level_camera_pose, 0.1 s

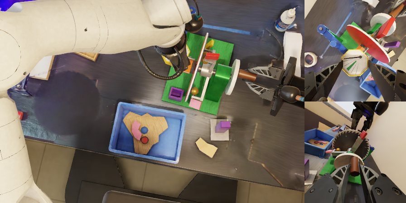R 238 900 285, -84 33 43, 24 -50 84, 22. L 56 868 334, 16 98 8, 42 0 -91, 66. Camera 1068, 0 97 23, 100 0 0
R560725321416533543524450584022 L514717333516598508542500409066

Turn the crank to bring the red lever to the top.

R560725321416533543524450584000 L515718333515598508546500411025
